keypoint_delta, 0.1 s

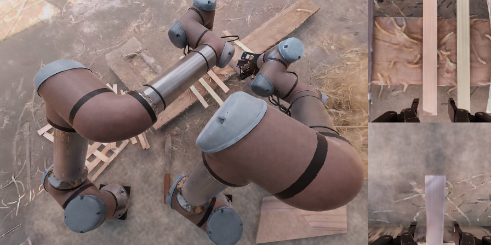R 264 774 442, -20 94 28, -82 -1 -58, 53. L 52 745 517, 0 100 0, -80 0 -60, 46. Camera 837, -4 97 25, 100 4 0

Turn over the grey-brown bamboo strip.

R498512503497499496504499501 L493463494504501505497500499
